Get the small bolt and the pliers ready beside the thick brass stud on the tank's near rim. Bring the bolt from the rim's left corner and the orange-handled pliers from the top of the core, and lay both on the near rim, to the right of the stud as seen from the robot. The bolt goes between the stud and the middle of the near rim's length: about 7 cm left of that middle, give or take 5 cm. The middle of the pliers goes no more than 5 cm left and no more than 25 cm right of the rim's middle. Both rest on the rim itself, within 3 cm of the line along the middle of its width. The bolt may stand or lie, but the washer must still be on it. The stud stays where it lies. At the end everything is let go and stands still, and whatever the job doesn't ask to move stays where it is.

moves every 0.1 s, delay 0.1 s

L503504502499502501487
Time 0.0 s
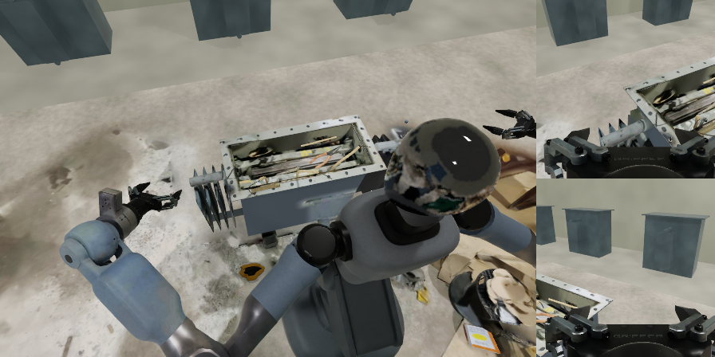C559 R694683426433533567570496571104e710698301 L423684352519558579597498478104e470672237

L505507505498504502487
L513517511495509503476e494479506
L518525515493513505483e491474510
L522532518490516506476
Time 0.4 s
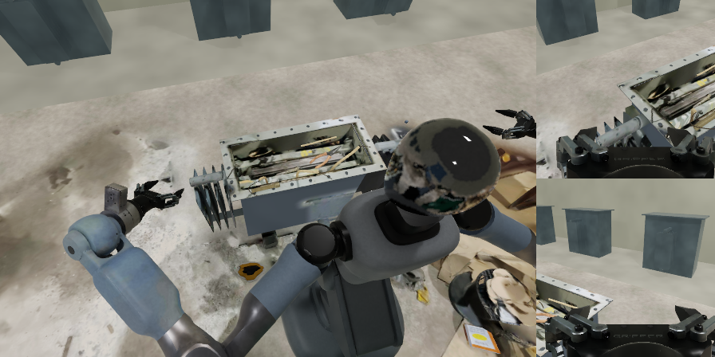C559 R694683426433533567570496571104e710698301 L426688355524562575595501469084e468669239

L526534520489517507484
L528534522490518508476
L528533521490519507484
L527533522490519507476
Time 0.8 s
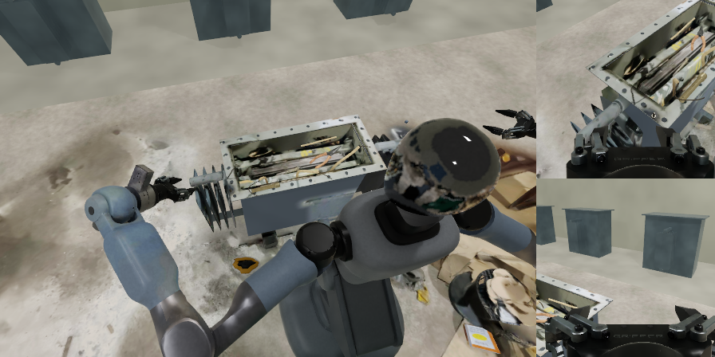C559 R694683426433533567570496571104e710698301 L435702363533575558585504447057e461665248

L527533522490519507484
L528533521490519507477
L527534522490519507484e480502541
L526534520492517506490
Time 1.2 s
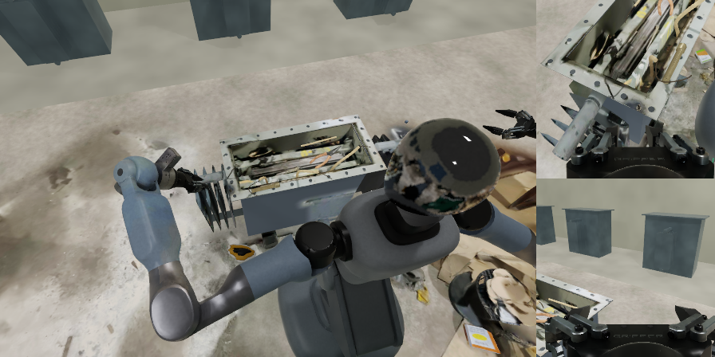C559 R694683426433533567570496571104e710698301 L444715372537586537567503426031e452666263

L525537517492514505500
L521534513494510504500
L520531510496507501500
L512523505498503500500
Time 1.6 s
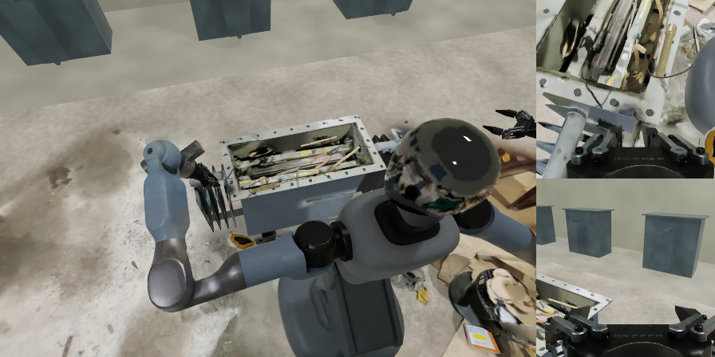C559 R694683426433533567570496571104e710698301 L453728380536591523553501415025e447668275

L508516501
L504508500
L503504499
L502503499
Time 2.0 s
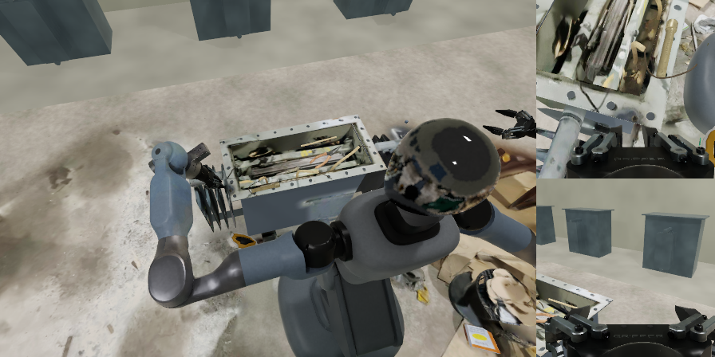C559 R694683426433533567570496571104e710698301 L455733381536591521551500414025e446669277

L502502499
L502502499
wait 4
L503505501
L505509501
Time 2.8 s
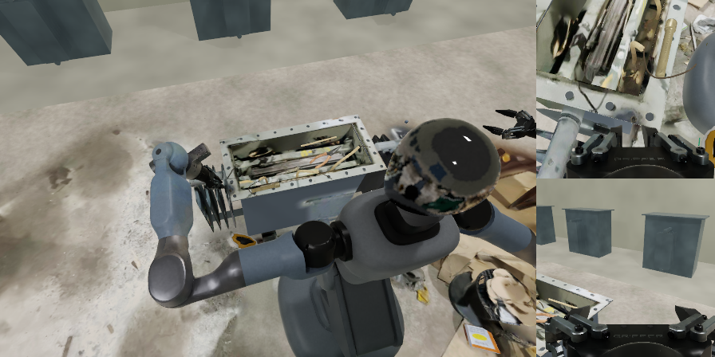C559 R694683426433533567570496571104e710698301 L456734381536591521551500414025e446669277

L510518502
L514524503
L512524501
L508520500
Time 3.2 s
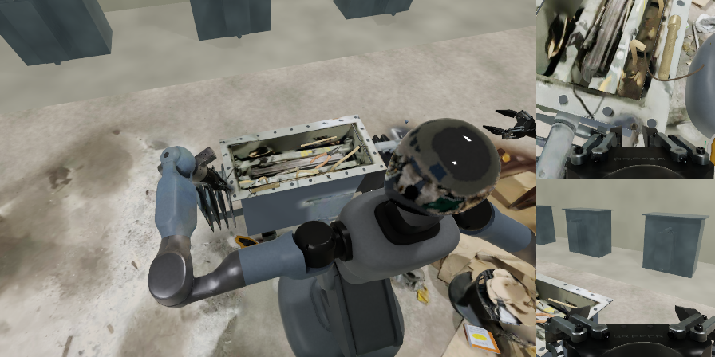C559 R694683426433533567570496571104e710698301 L460741382536591521551500414025e446669277

L504513500
L502508500
L500503500
hold
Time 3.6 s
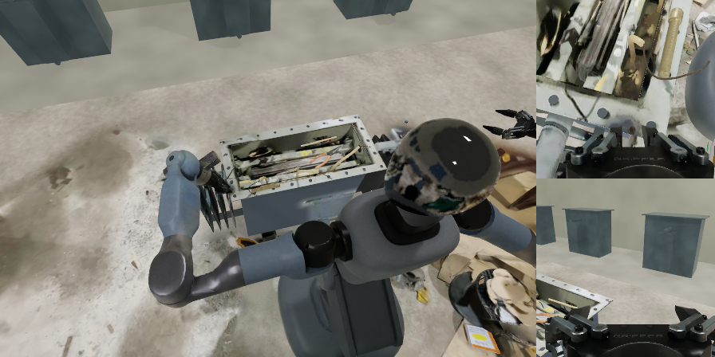C559 R694683426433533567570496571104e710698301 L461746382536591521551499414025e446670278

hold
hold
L499500500500499500474
L499500500500499500474
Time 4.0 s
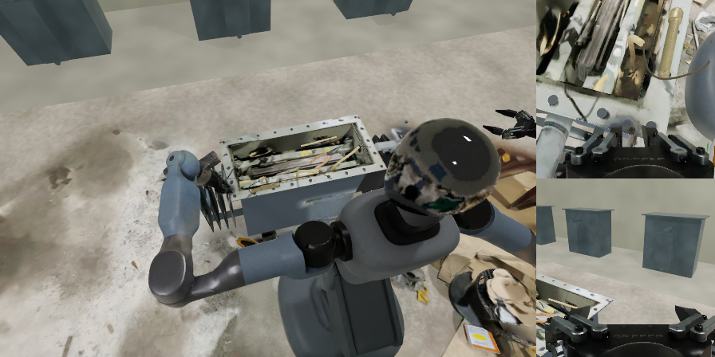C559 R694683426433533567570496571104e710698301 L461746382536591521551499414021e446670278

L499500500500500500484
L499500500500500500495
L499500500500500500495
L499500500500500501495
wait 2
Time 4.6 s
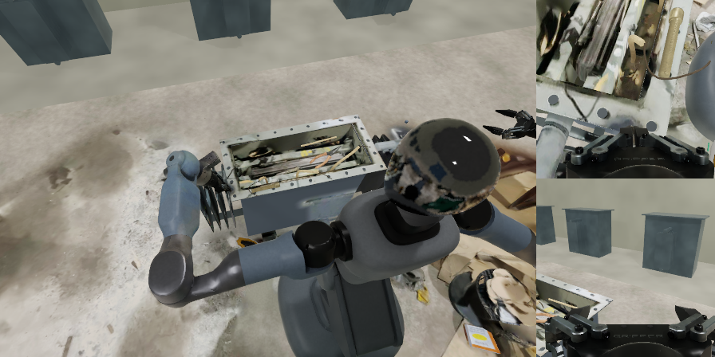C559 R694683426433533567570496571104e710698301 L461746382536591521551499414005e446670278

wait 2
L501493500
L503486499
L509470501
L513459502
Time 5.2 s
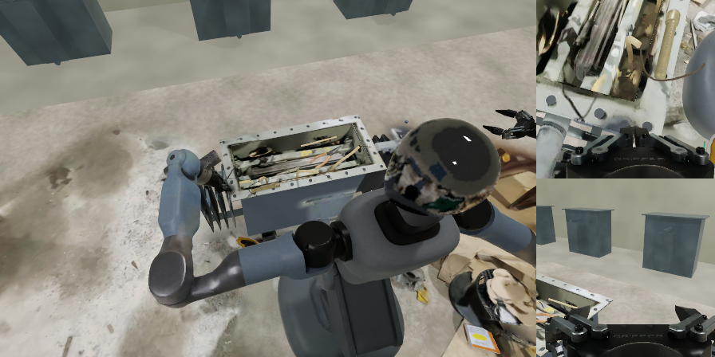C559 R694683426433533567570496571104e710698301 L462743381536591519551498414005e446669277

L529462505
L542471506
L558483507501503499495
L566490509502504499495
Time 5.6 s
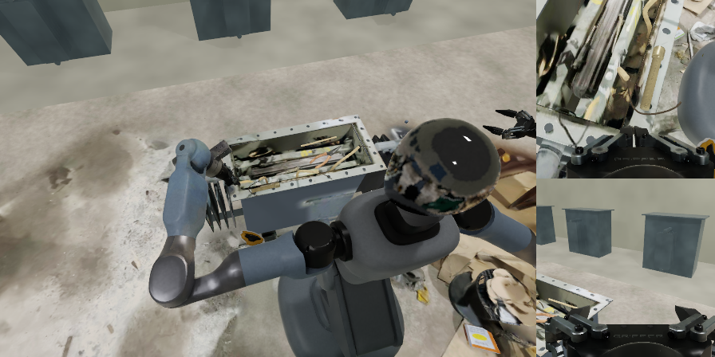C559 R694683426433533567570496571104e710698301 L475731382535591520553498415005e446670278

L569497509501509500495
L568500510501513500495
L567504513501516500495e494496547
L564507513501517500495e497490551
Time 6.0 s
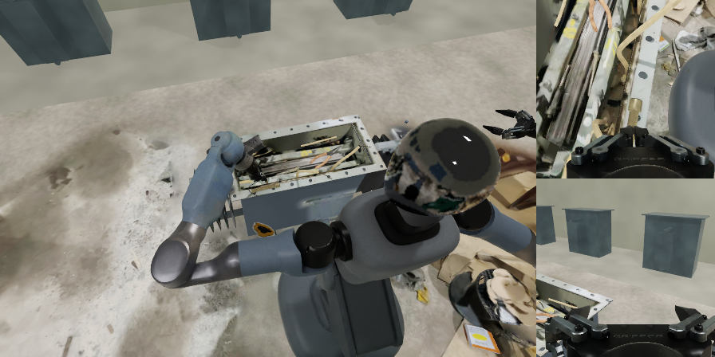C559 R694683426433533567570496571104e710698301 L501731387538591516542498409005e444672290

L560514512501514501495e499482552
L555518511501509500495
L538521507500504501495
L528522504
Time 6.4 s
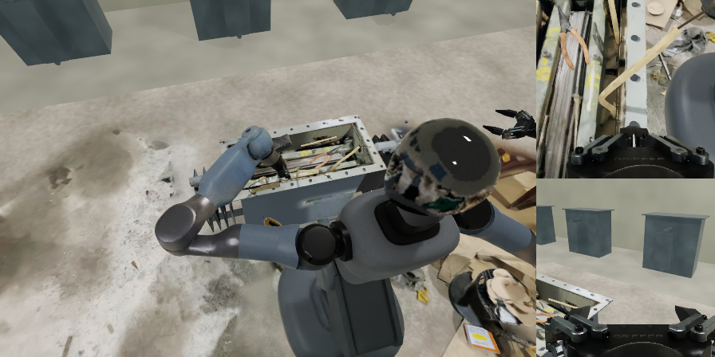C559 R694683426433533567570496571104e710698301 L524738392540591511528500404005e443667308

L515518502
L507515500
L503509500
L503508498
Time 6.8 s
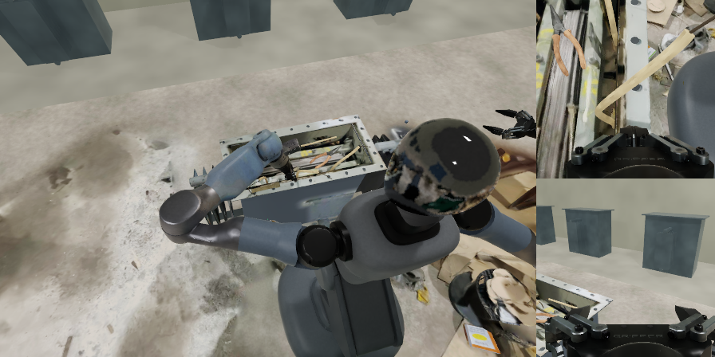C559 R694683426433533567570496571104e710698301 L529745394539591511527500404005e444664315

L502504500e501492503
L502502499e501492502
hold
hold
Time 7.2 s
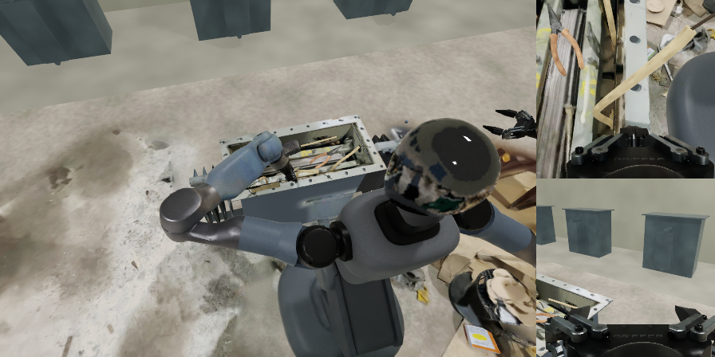C559 R694683426433533567570496571104e710698301 L529746394540591511527500404005e444663316

hold
L500501499499500500519
L500501499499500500519
L501500500500500500515
L501498502500500499505
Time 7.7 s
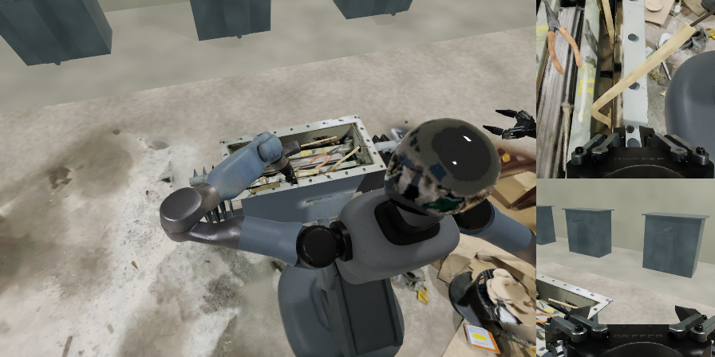C559 R694683426433533567570496571104e710698301 L529747393540591510527499404020e444662316

L501498501
L500498501e501495501
Le501495500
hold
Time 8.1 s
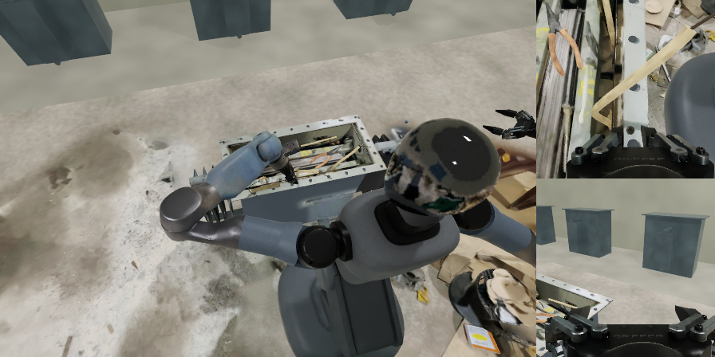C559 R694683426433533567570496571104e710698301 L529746393540591510527499404022e445662316

hold
hold
L499494500
L498488500
L494480509500498501505
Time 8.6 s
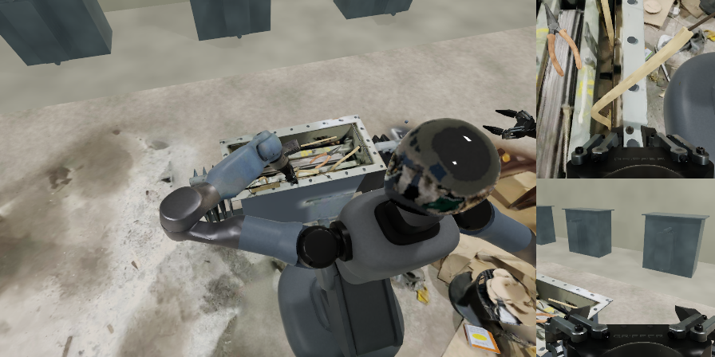C559 R694683426433533567570496571104e710698301 L530745393540591510526499403022e445660316

L490474519500496502505
L487478538499494503508e510470524
L484486550498492504506e518461537
L490493555497490506513
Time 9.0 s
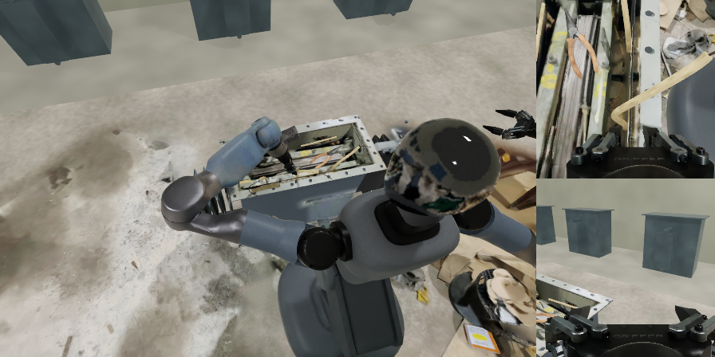C559 R694683426433533567570496571104e710698301 L527737402538592509531497405029e448653323

L499495553497489506511
L518499545497490506517
L531501538497490506512
L540502533497491507516e570449549
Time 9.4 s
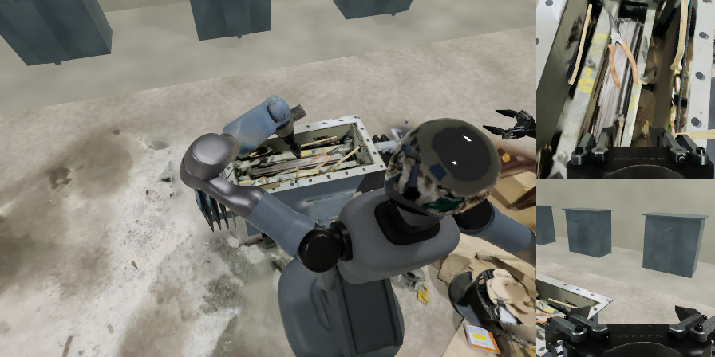C559 R694683426433533567570496571104e710698301 L533735421531594509545494411045e463635343

L541502534497490507511e576457544
L539505533498491506507
L537508531498492506500
L533514523498493505500e564490526
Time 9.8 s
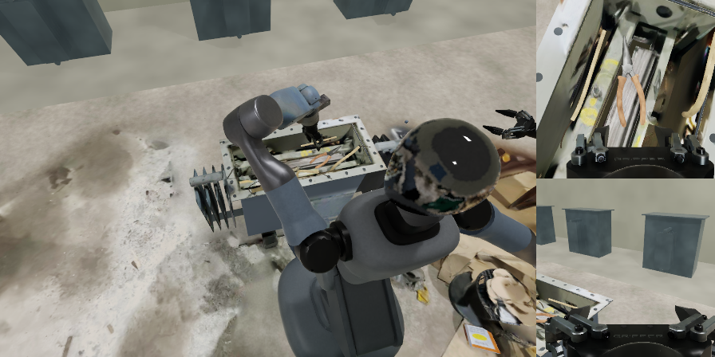C559 R694683426433533567570496571104e710698301 L553737433524597508556492418058e491621361

L528518519499494505500e554498521
L516514514500495503500
L510511508499497502500
L502507503
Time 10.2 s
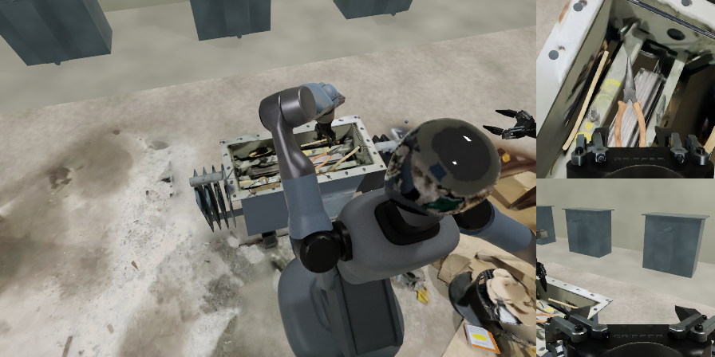C559 R694683426433533567570496571104e710698301 L564742439519598507562494422058e510620369

L499503502
L496502501
L497502500
L497502500
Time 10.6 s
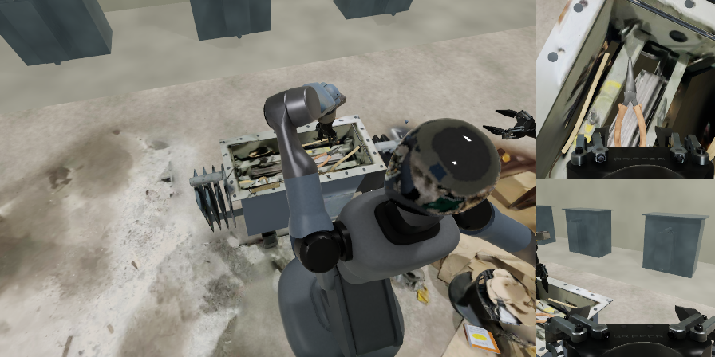C559 R694683426433533567570496571104e710698301 L565743440518598507563494422058e512620370

L497502500
L498502500
hold
hold
hold
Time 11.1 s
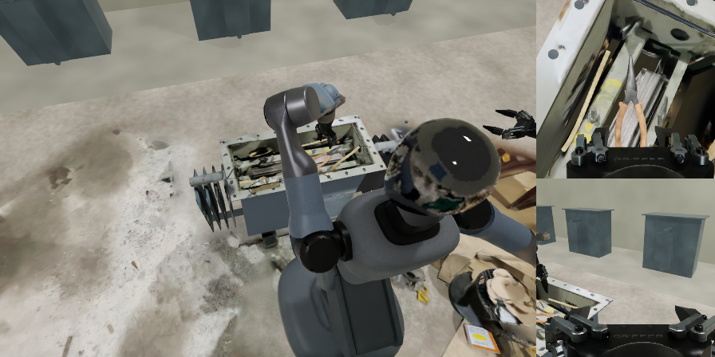C559 R694683426433533567570496571104e710698301 L564744440518598507563494423058e512621371

hold
L501506500
L503513500
L507527501
L509537502
L509542500
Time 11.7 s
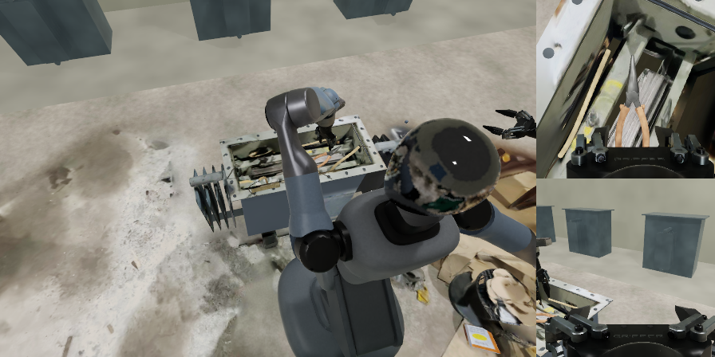C559 R694683426433533567570496571104e710698301 L566751441518598507564494423058e513625373

L510541501
L511532501
L510524501
L507514501
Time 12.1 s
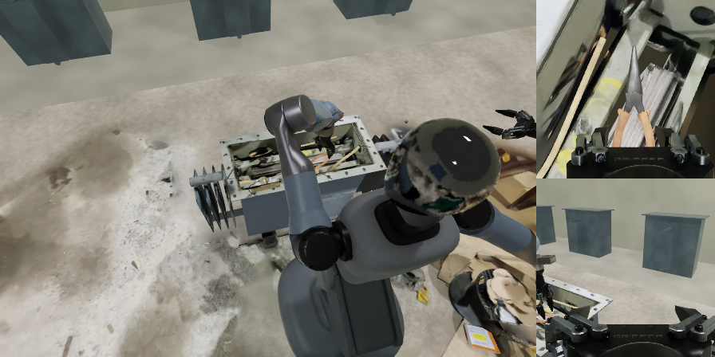C559 R694683426433533567570496571104e710698301 L568766441518598507564494423058e512636379

L505508500
L504503501
L503500501
L502499501
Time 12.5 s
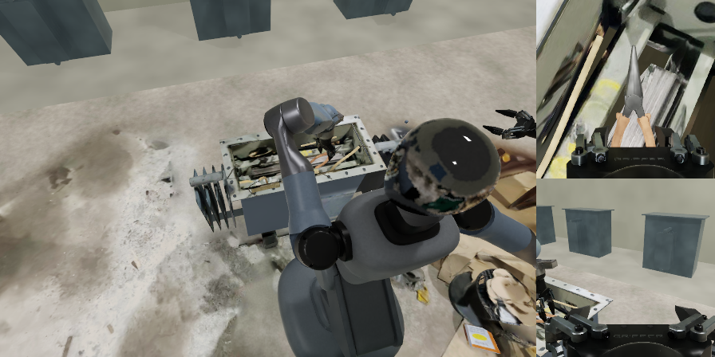C559 R694683426433533567570496571104e710698301 L569769441518598506564493423058e512640381

L502499501
L502499500
L502499500
hold
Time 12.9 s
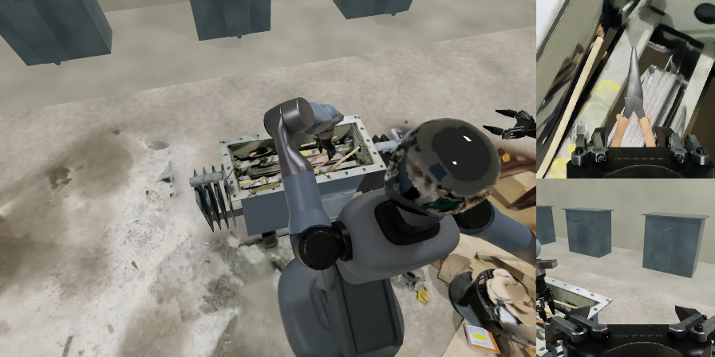C559 R694683426433533567570496571104e710698301 L569769442518598507564494423058e512640381

hold
hold
L501500500501500500469
L500500500501500500469
L501500499500500500478
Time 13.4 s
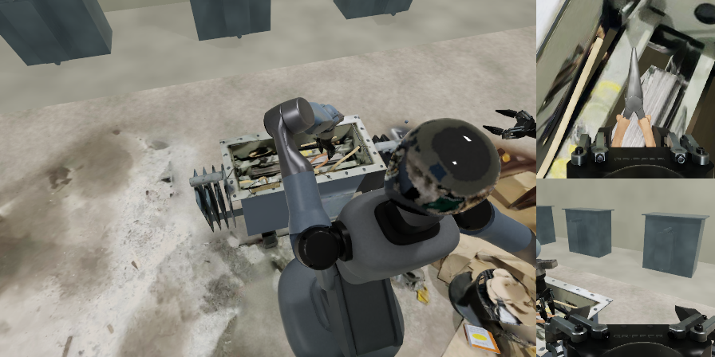C559 R694683426433533567570496571104e710698301 L570769442518598507563494423048e512640381

L500499500500500500482
L500499500500500500482
L499499500500500500482
L499500501
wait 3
L499494501
L499488501
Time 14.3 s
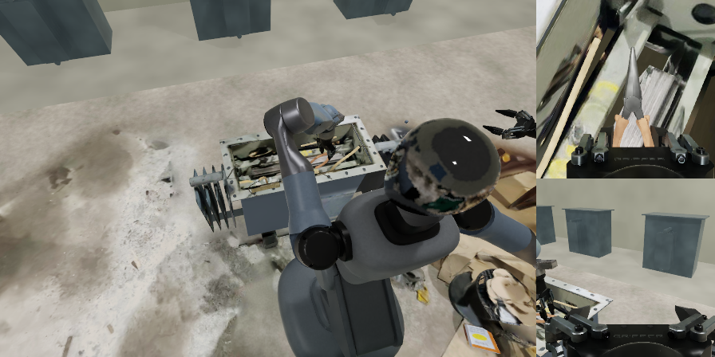C559 R694683426433533567570496571104e710698301 L570769441518598507563494423046e512639380

L498471500
L498458499
L497445498502502499490
L493440496502503500490
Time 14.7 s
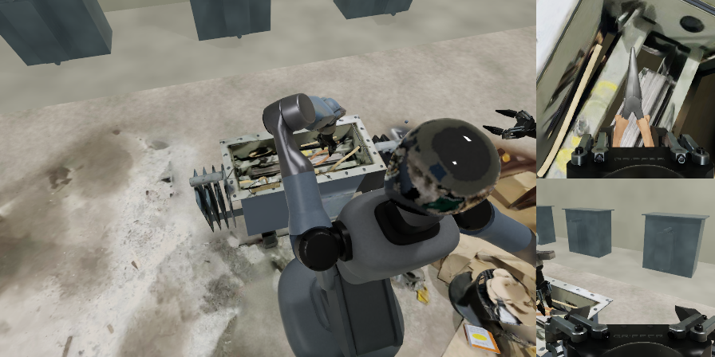C559 R694683426433533567570496571104e710698301 L569758440518598506563493422046e511631377

L488438495501503501490e508451470
L487438494
L490446487502503501490
L493454479503505501490
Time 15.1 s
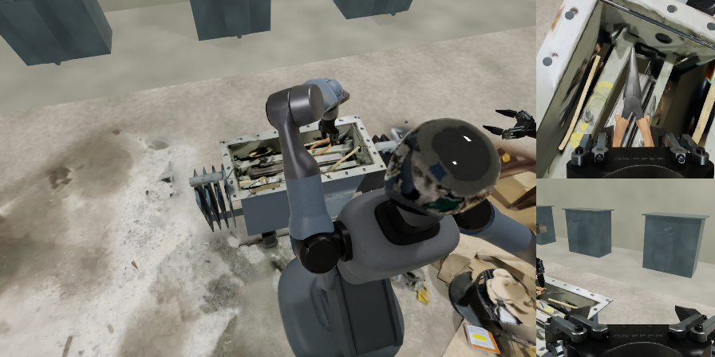C559 R694683426433533567570496571104e710698301 L566734437519598506560493420046e513614365

L499471461502507500490
L506481449502509500490
L511494444501514500490e496477469
L514500447502517500490e498482474
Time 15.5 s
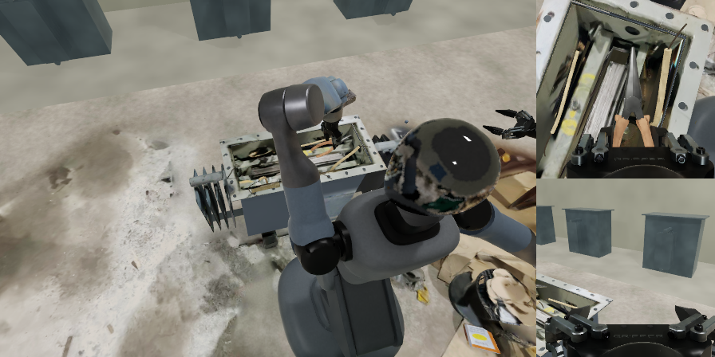C559 R694683426433533567570496571104e710698301 L566724421519598507550496414046e509603353

L510512456503517501490
L509519464503517500490
L501530476501511500490
L496538486500504500490
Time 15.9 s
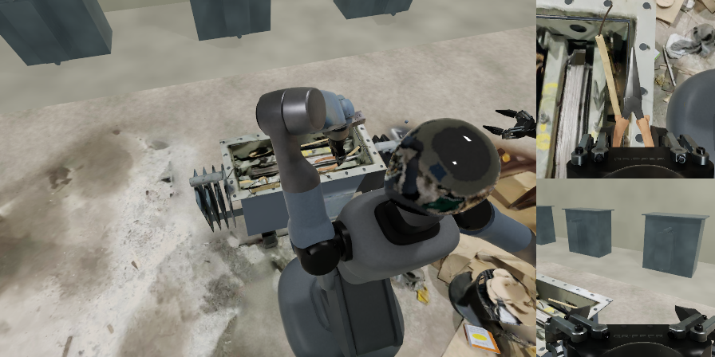C559 R694683426433533567570496571104e710698301 L569729406520598507529501404046e508600348

L493539490e486521522
L494535491e484523522
L499525495
L502518496
